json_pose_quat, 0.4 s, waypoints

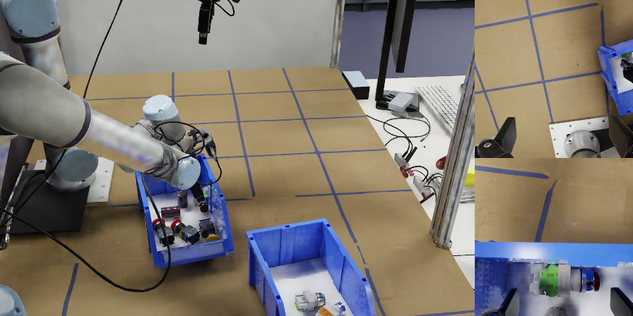R 382 173 90, 27 23 -93, 24 -96 -16, 88. L 423 408 435, -11 4 -99, -15 -99 -2, 88. Camera 374 -1120 990, 8 85 -53, 100 -9 0
{"right": {"position": [0.382, 0.173, 0.090], "rotation": [0.100, -0.978, -0.108, -0.151], "gripper": 0.088}, "left": {"position": [0.423, 0.408, 0.435], "rotation": [0.014, -0.996, 0.076, 0.055], "gripper": 0.088}}

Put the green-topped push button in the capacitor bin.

{"right": {"position": [0.394, 0.183, 0.041], "rotation": [0.067, -0.980, -0.106, -0.154]}}
